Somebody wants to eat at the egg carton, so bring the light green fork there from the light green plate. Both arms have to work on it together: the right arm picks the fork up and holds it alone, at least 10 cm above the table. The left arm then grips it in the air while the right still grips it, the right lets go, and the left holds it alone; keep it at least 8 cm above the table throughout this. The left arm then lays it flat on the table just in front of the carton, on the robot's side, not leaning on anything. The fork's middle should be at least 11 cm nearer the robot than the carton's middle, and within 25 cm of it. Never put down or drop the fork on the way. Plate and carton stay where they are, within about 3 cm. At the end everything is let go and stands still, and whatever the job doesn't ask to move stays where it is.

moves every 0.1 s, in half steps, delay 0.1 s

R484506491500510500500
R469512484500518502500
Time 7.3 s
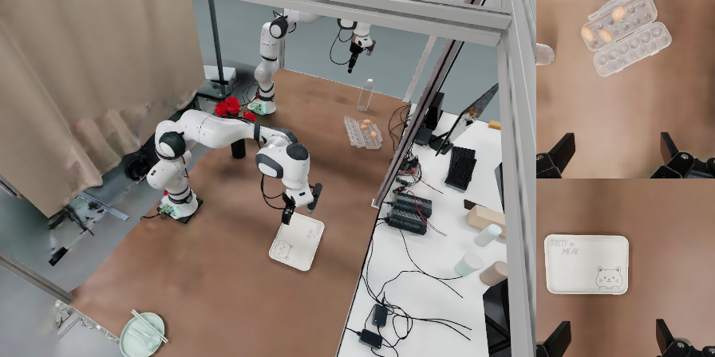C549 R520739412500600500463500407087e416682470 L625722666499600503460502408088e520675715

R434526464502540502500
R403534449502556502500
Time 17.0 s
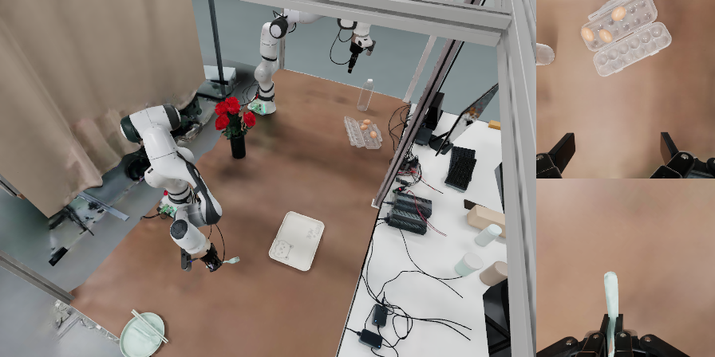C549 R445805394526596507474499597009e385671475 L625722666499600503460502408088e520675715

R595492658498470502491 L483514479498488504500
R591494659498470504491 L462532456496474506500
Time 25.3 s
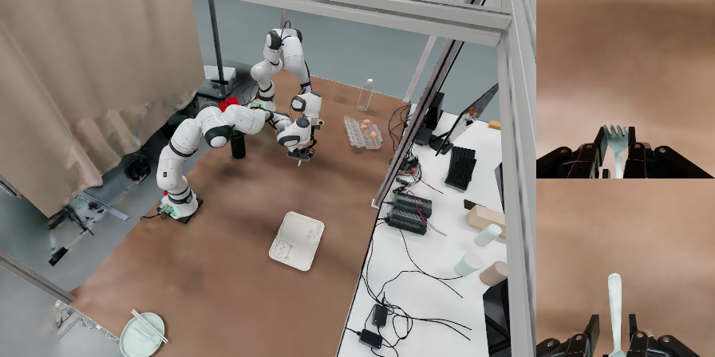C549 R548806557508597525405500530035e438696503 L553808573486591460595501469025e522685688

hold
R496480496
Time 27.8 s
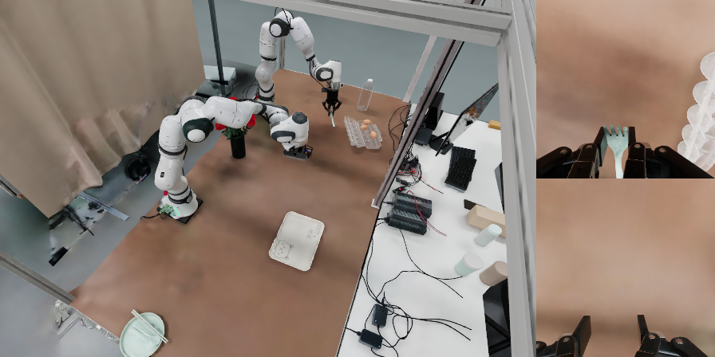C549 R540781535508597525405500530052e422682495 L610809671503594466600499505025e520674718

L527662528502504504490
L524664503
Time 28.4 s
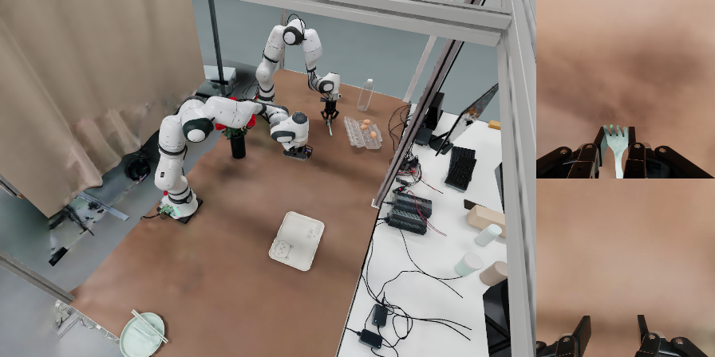C549 R540781535508597525405500530052e422682495 L611836678500595467600502505025e539684713

L520528493
L516520493
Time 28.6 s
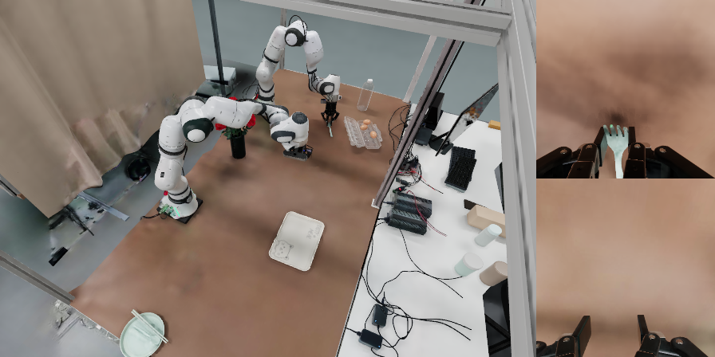C549 R540781535508597525405500530052e422682495 L612838677500594467600502505025e541686712

L514516493
L514516493
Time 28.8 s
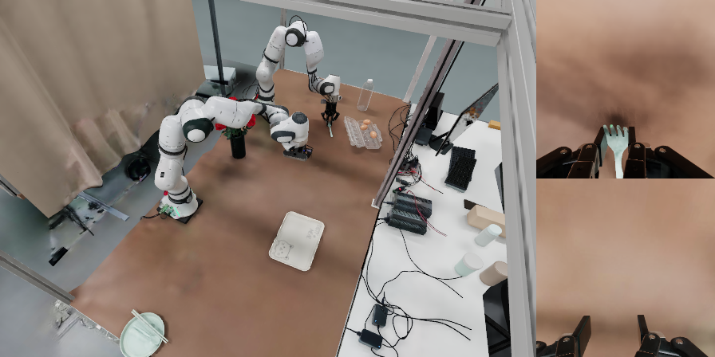C549 R540781535508597525405500530052e422682495 L612838677500594467600501505025e542686712

L514516493
L514516495
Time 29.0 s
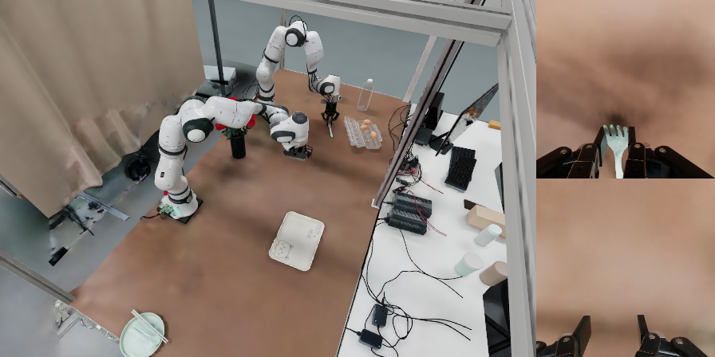C549 R540781535508597525405500530052e422682495 L612838677500594467600501505025e542686712

L512516495
L508514496
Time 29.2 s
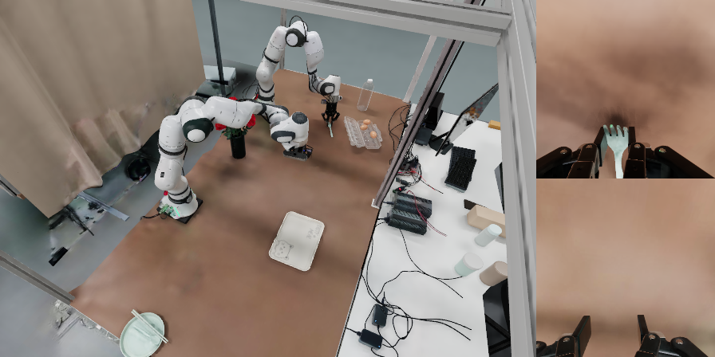C549 R540781535508597525405500530052e422682495 L613839677501594467600501504025e543686712

L504510498
L502504498
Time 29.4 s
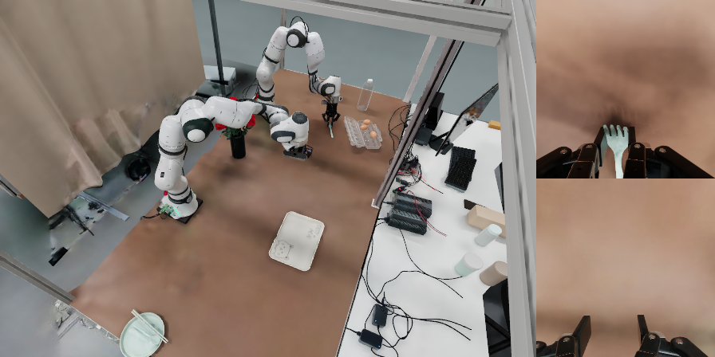C549 R540781535508597525405500530052e422682495 L614840677500594466600501504025e544687712

hold
hold
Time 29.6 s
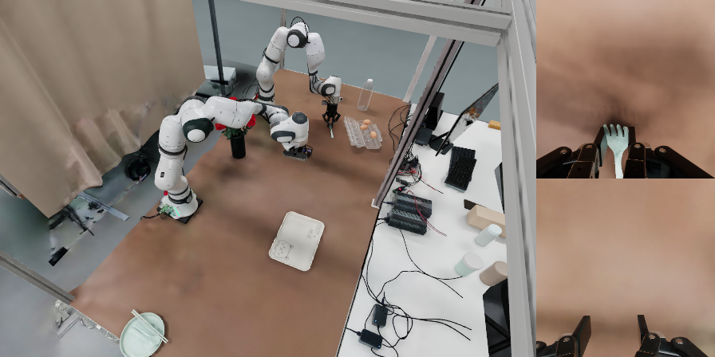C549 R540781535508597525405500530052e422682495 L614841676500594466600501503025e544688712

hold
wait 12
L498498502500500500514
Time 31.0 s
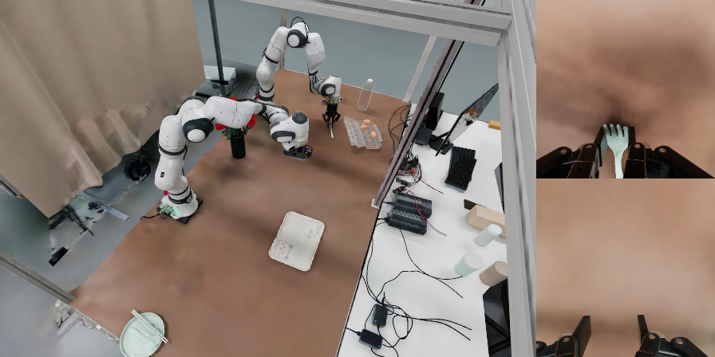C549 R540781535508597525405500530052e422682495 L614841676501594466600501503025e545688712

L498498502500500500512
L498498502500500500512
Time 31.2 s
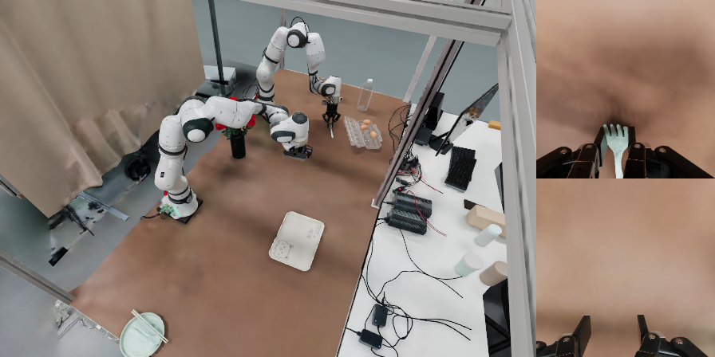C549 R540781535508597525405500530052e422682495 L614841676501594466600501503029e545688712

hold
L498478502
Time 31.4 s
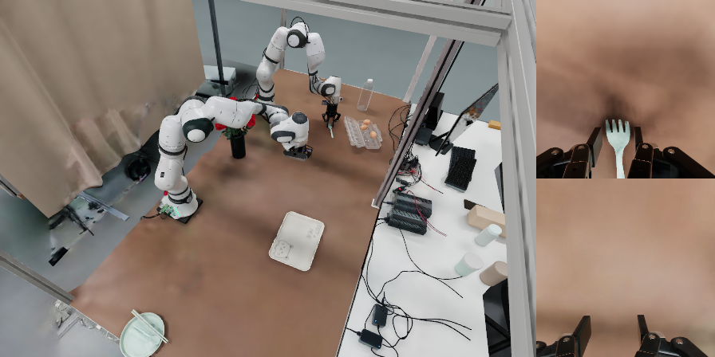C549 R540781535508597525405500530052e422682495 L614841677500594466600501503037e545688712

L498460502
L500420508500500500505
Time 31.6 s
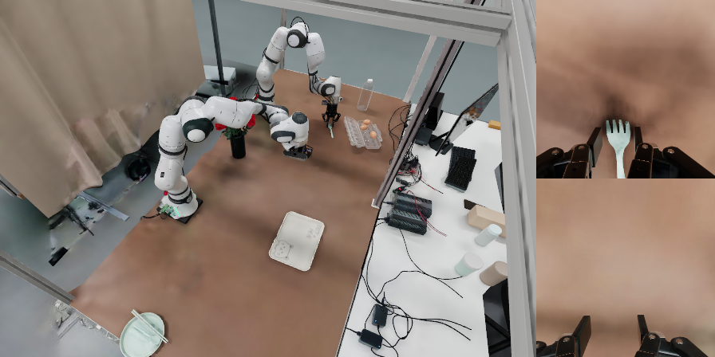C549 R540781535508597525405500530052e422682495 L614841677501594466600501503037e544688712

L495382516500500500505
L490358532502500502512
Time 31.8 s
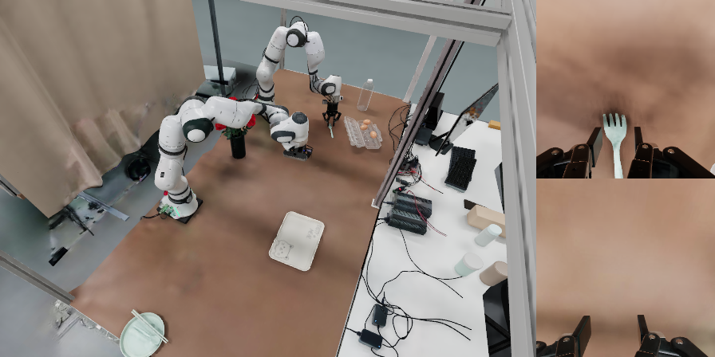C549 R540781535508597525405500530052e422682495 L616837677502594466600500504039e542686713

L483346545502500502508
L477368547502500502511
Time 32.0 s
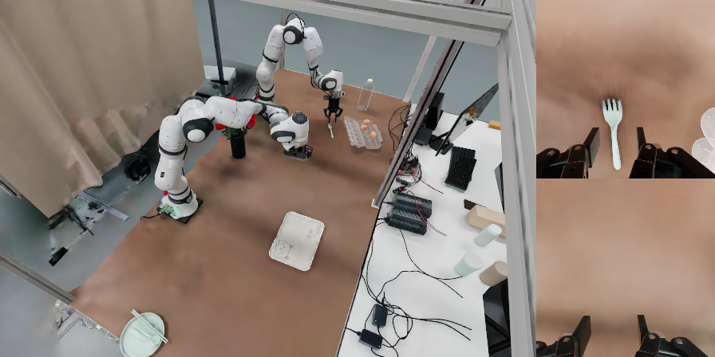C549 R541781535508597525405500530052e422682495 L617828678502594466600499503046e536682715

L474394541
L474438527
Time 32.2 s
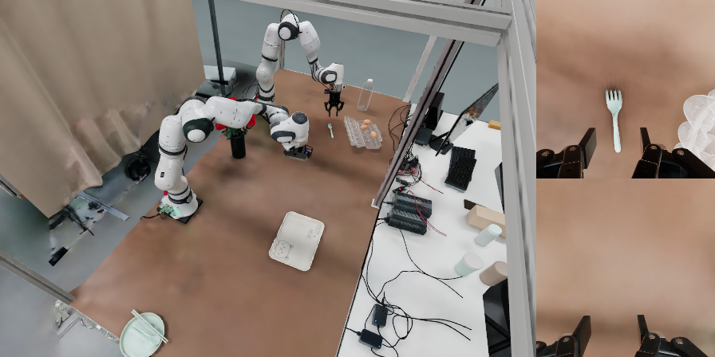C549 R541782535508597525405500530052e422682495 L617817681503594466600498504051e529678718

L479470517
L483490511504500506500
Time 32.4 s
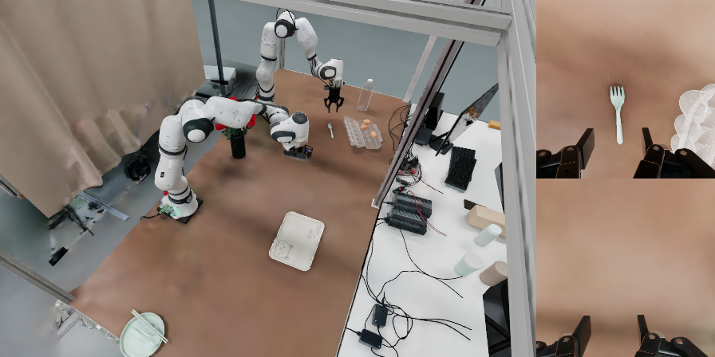C549 R541782535508597525405500530052e422682495 L616812683503594465600498504053e524675719

L487498509504500506500
L492496508504500506500
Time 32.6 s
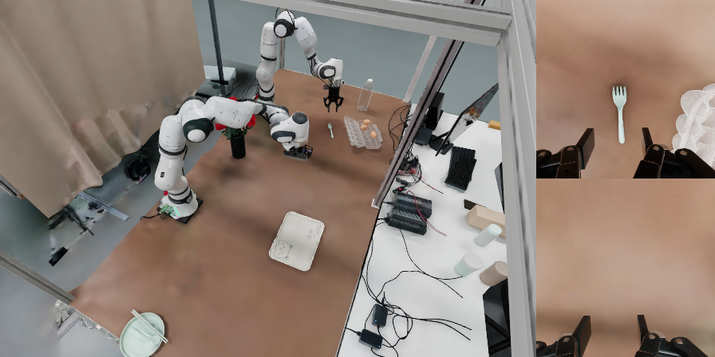C549 R541782535508597525405500530052e422682495 L615812683503594466600498504053e523675720

L496494506
L500492502
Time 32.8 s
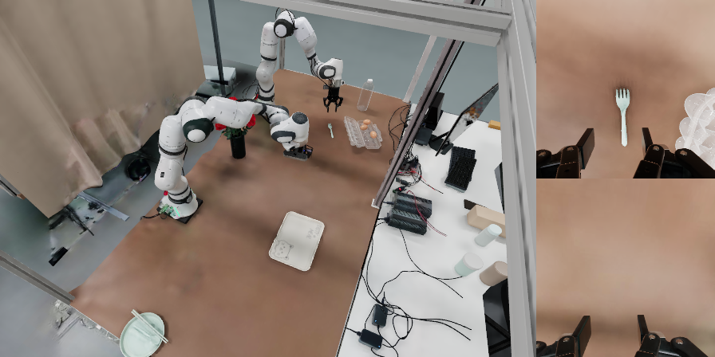C549 R541782535508597525405500530052e422682495 L614813684501594467600500504053e523675720

L502490498
L504490496
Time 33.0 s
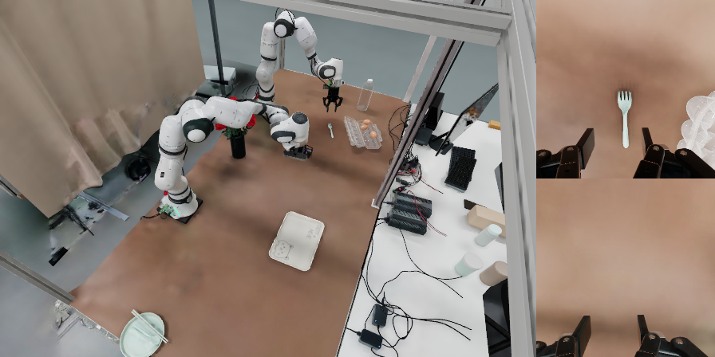C549 R541782535508597525405500530052e422682495 L613813685500594467600501504053e523675720

L504492496
L504496498
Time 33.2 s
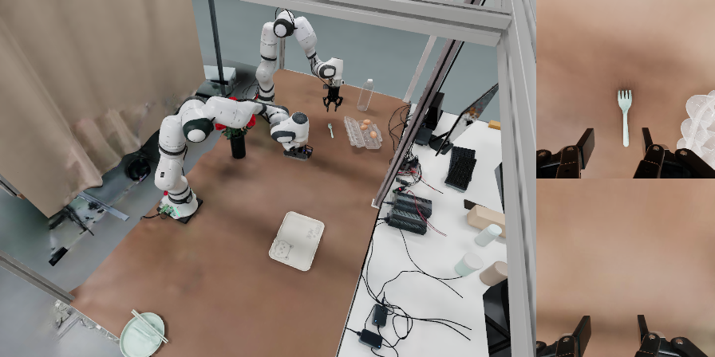C549 R541782535508597525405500530052e422682495 L613812684500594467600501504053e522675720

hold
hold
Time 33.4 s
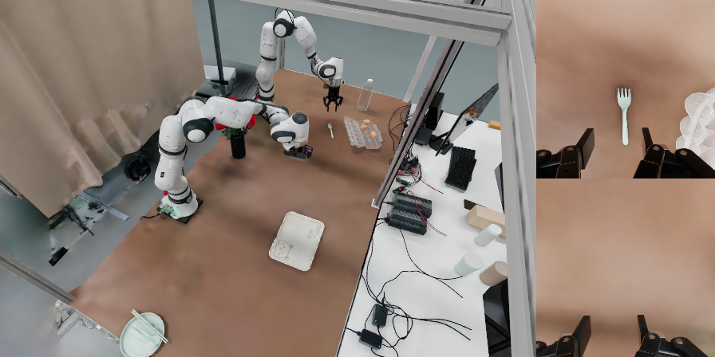C549 R541782535508597525405500530052e422682495 L614811684501594467600501504053e522675720

hold
hold
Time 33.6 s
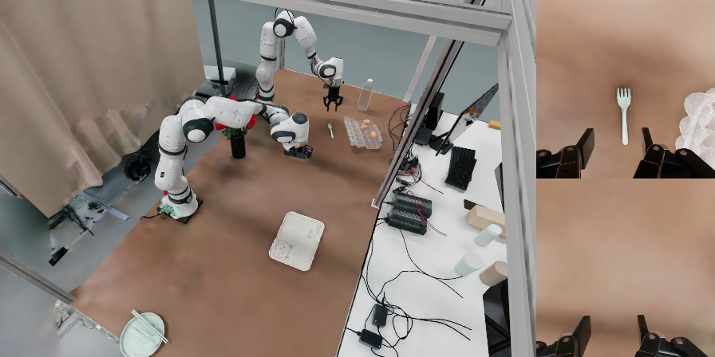C549 R541782535508597525405500530052e422682495 L614811684501594467600501504053e522675720

hold
hold
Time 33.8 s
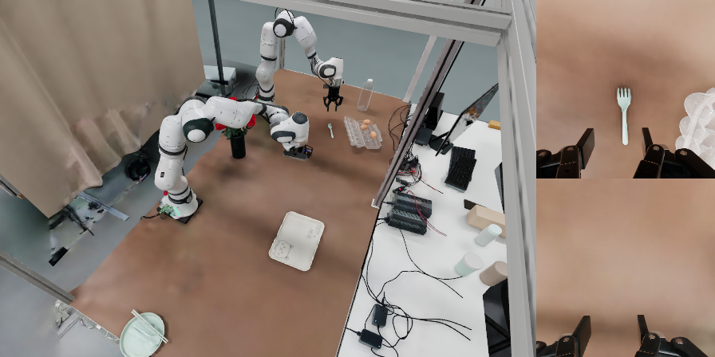C549 R541782535508597525405500530052e422682495 L614811684501594467600501504053e522675720

hold
hold
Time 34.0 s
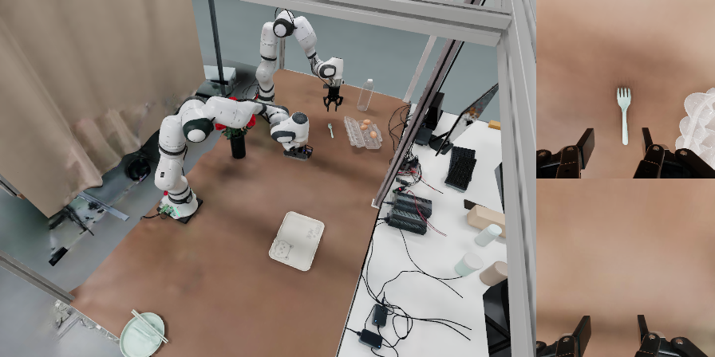C549 R541782535508597525405500530052e422682495 L614811684501594467600501504053e522675720

hold
hold
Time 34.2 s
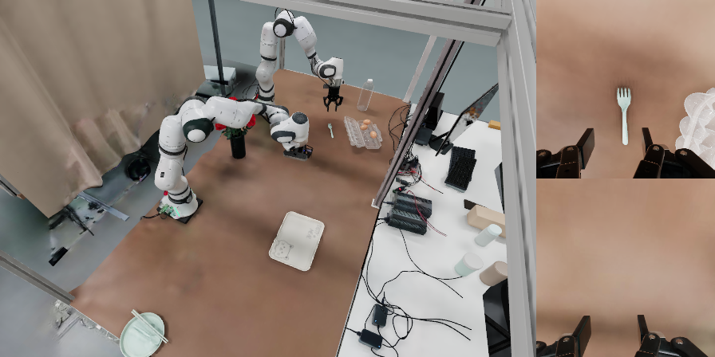C549 R541782535508597525405500530052e422682495 L614811684501594467600501504053e522675720

hold
hold
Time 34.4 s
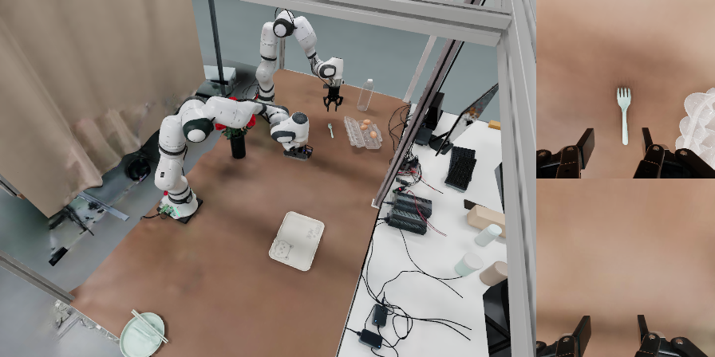C549 R541782535508597525405500530052e422682495 L614811684501594467600501504053e522675720

hold
hold
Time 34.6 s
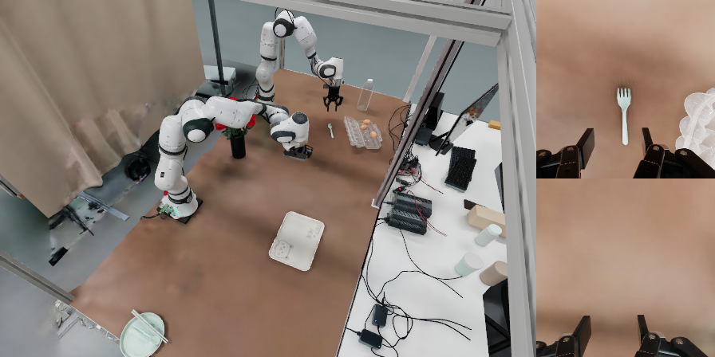C549 R541782535508597525405500530052e422682495 L614811684501594467600501504053e522675720

done
